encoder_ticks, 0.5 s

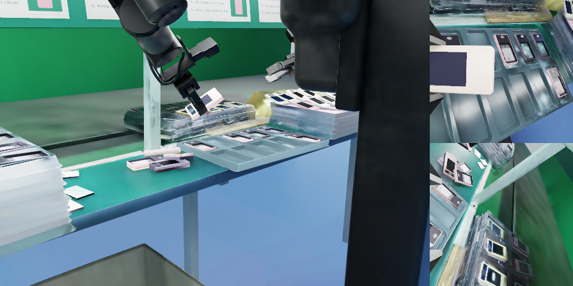R joints 22 -15 -23 -142 -22 67 54, 338 -195 226, 53 75 -40, 61 -66 -44, 72. L joints 21 78 -11 -132 2 3 -41, 288 180 172, 14 -64 -75, -89 25 -38, 53. Camera -628 980 384, 70 -66 -26, -69 -73 0
2302,1882,1789,434,1796,2815,2661,72,2284,2938,1918,550,2076,2081,1584,53

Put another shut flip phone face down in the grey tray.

2275,1847,1849,502,1713,2782,2673,72,2187,2748,1846,537,2173,2234,1531,38
